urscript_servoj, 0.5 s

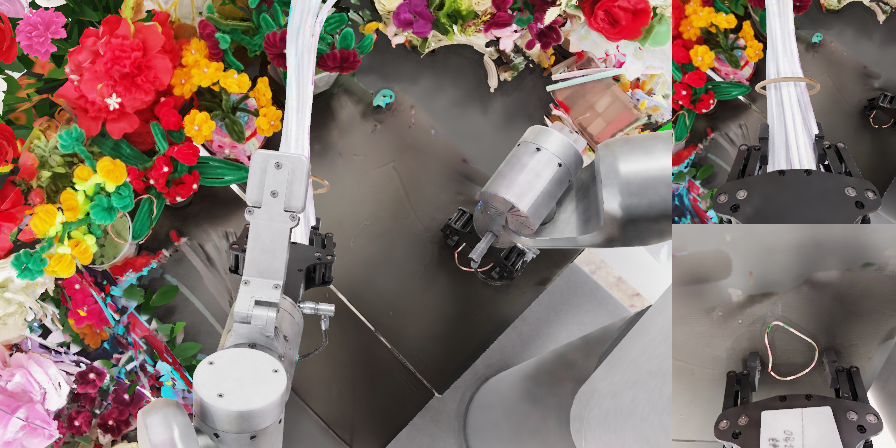R joints -5 13 -47 -88 108 -36 -71, 201 -67 13, 0 1 -100, -99 -13 -1, 56. L joints 16 39 19 -121 -9 42 -29, 326 102 227, 44 -55 -71, -79 -62 0, 37. Camera 162 208 962, 18 -18 -97, -71 -71 0
servoj([-0.0808, 0.2240, -0.8145, -1.5299, 1.8816, -0.6366, -1.2396]) # right
rq_move(52) # right
servoj([0.2834, 0.6764, 0.3237, -2.1120, -0.1632, 0.7268, -0.5028]) # left
rq_move(121) # left

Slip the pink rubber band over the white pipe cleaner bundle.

servoj([-0.0805, 0.2228, -0.8150, -1.5297, 1.8796, -0.6380, -1.2449]) # right
rq_move(119) # right
rq_move(255) # left
